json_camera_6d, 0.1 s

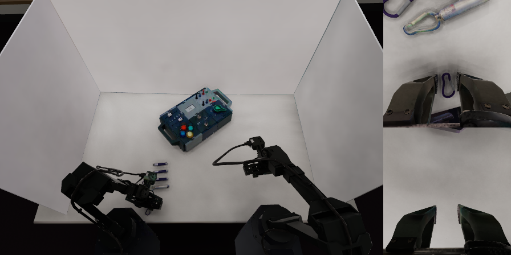R 275 188 958, 3 51 86, -98 18 -8, 30. L -187 346 1039, 7 53 85, 95 21 -21, 27. Camera 1078, -2 -51 -86
{"right": {"position": [0.275, 0.188, 0.958], "rotation": [0.198, 0.838, -0.509, -0.980, 0.184, -0.079], "gripper": 0.030}, "left": {"position": [-0.187, 0.346, 1.039], "rotation": [0.293, -0.821, 0.490, 0.953, 0.213, -0.214], "gripper": 0.027}}

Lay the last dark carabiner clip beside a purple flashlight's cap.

{"right": {"position": [0.275, 0.188, 0.958], "rotation": [0.197, 0.838, -0.509, -0.980, 0.184, -0.077], "gripper": 0.030}, "left": {"position": [-0.187, 0.346, 1.039], "rotation": [0.295, -0.821, 0.489, 0.953, 0.214, -0.215], "gripper": 0.028}}
